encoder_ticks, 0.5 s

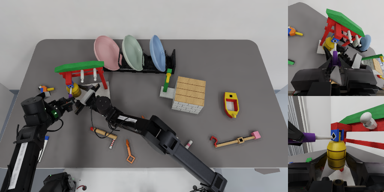R joints 54 156 115 48 -7 -1, 405 307 123, 51 86 9, 86 -51 1, 52. L joints 10 59 43 -21 22 -23, 328 294 180, 78 -22 -59, 14 -85 50, 15. Camera -3 -9 880, 45 -1 -89, 0 -100 1
2666,3822,3352,2596,1972,2034,52,2162,2716,2535,1808,2300,1785,15

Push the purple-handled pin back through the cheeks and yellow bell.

2661,3822,3349,2595,1962,2039,12,2160,2725,2538,1811,2298,1784,0
